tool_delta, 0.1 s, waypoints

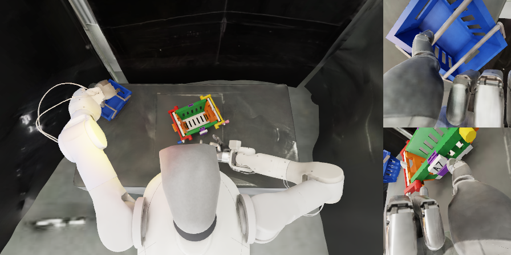R 81 1096 312, -40 18 90, 91 2 41, 57, tips -55 -61 201, -52 -129 201, -25 -77 96, -5 -80 91, 13 -87 82. L -445 1068 533, -42 87 26, 52 0 85, 91, tips -59 46 197, -61 154 196, -25 77 98, -4 79 93, 14 85 83. Camera 1210, 0 95 32, 100 0 0

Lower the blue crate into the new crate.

R500500500500500500502t500499500i500501500 L504497502500500500503t500500500i500500500
